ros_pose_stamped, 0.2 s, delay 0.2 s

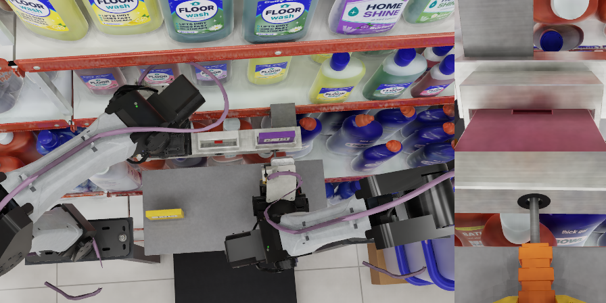R 90 -85 36, 74 -4 -67, 1 -100 7, 15. L 166 136 102, 13 1 -99, -1 -100 -1, 68. Camera -84 22 1116, 22 -1 -98, -6 -100 0
right_pose: {position: {x: 0.0902, y: -0.0849, z: 0.0362}, orientation: {x: 0.915, y: 0.018, z: 0.402, w: 0.031}}
right_gripper: {position: 0.0155}
left_pose: {position: {x: 0.1662, y: 0.1362, z: 0.1017}, orientation: {x: -0.998, y: 0.004, z: -0.063, w: 0.005}}
left_gripper: {position: 0.0677}

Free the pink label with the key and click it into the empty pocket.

right_pose: {position: {x: 0.0969, y: -0.0848, z: 0.0370}, orientation: {x: 0.909, y: 0.008, z: 0.415, w: 0.033}}
right_gripper: {position: 0.0000}
left_pose: {position: {x: 0.1642, y: 0.1368, z: 0.0864}, orientation: {x: -0.999, y: 0.003, z: -0.054, w: 0.008}}
left_gripper: {position: 0.0547}
